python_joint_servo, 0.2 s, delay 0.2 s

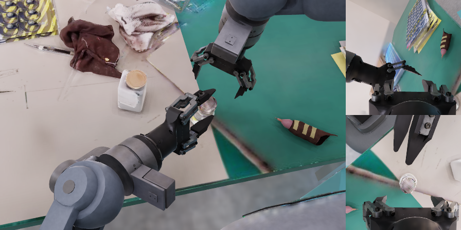R joints -133 -61 92 99 18 -13 -67, 435 -77 131, 0 0 -100, 65 76 0, 90. L joints 74 -53 -13 -133 35 -9 35, 361 -30 201, 51 -82 -26, -46 -1 -89, 59. Camera 38 199 852, 43 -21 -88, -23 -97 12
right.servo_j([-2.315, -1.059, 1.607, 1.736, 0.306, -0.223, -1.164])
right.gripper.move(0.090)
left.servo_j([1.283, -0.933, -0.235, -2.316, 0.602, -0.150, 0.611])
left.gripper.move(0.059)

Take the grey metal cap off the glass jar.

right.servo_j([-2.369, -1.083, 1.595, 1.737, 0.279, -0.256, -1.116])
left.gripper.move(0.060)
